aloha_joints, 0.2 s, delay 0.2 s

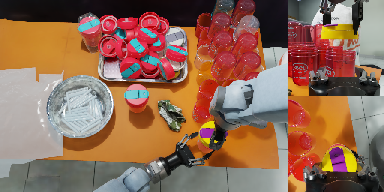R joints -122 -64 46 111 -94 25 7, 357 -224 143, 0 1 -100, -96 26 0, 82. L joints 50 -83 28 -53 -12 -39 11, 357 -230 58, 47 -88 1, -88 -47 0, 72. Camera 115 2 1086, 37 0 -93, -1 -100 0
[0.870, -1.456, 0.493, -0.927, -0.213, -0.674, 0.191, 0.69, -2.126, -1.109, 0.808, 1.935, -1.649, 0.432, 0.122, 0.79]

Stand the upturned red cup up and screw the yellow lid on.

[0.870, -1.456, 0.493, -0.927, -0.213, -0.674, 0.191, 0.59, -2.197, -1.117, 0.809, 1.893, -1.659, 0.410, 0.101, 0.69]
